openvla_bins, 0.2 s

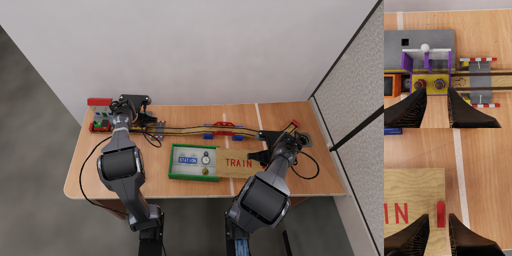R 281 129 889, 0 35 94, 100 6 -3, 22. L -217 -23 969, 1 16 99, 100 4 -1, 23. Camera 921, 0 -50 -86

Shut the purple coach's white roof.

128 128 128 128 128 128 55 124 104 137 115 127 128 59
